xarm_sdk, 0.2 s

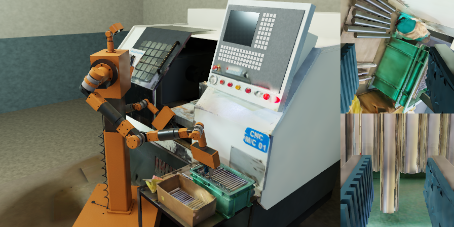R 624 -428 164, 20 17 -96, 71 -70 3, 26. L 410 -18 216, 74 -39 -54, 57 -6 82, 35. Camera 571 -1833 1004, -10 93 -34, 99 11 0
right.set_servo_cartesian([624.5, -428.5, 164.3, 178.4, -15.2, 45.7])
right.set_gripper_position(252)
left.set_servo_cartesian([410.1, -17.6, 216.0, 123.4, 10.5, 68.9])
left.set_gripper_position(342)

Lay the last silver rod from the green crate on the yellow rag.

right.set_servo_cartesian([611.2, -435.3, 165.3, 179.9, -15.6, 45.3])
right.set_gripper_position(280)
left.set_servo_cartesian([410.0, -17.6, 215.9, 123.4, 10.6, 68.9])
left.set_gripper_position(344)
